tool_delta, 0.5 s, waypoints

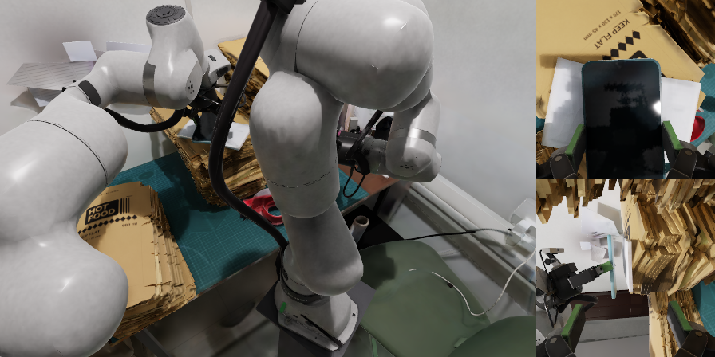R 84 505 629, -93 5 36, 5 100 -2, 91. L -155 482 685, 6 93 37, 100 -4 -9, 82. Camera 795, 0 72 69, 100 0 0

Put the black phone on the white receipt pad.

R500500500500500500499 L503493536505500499459
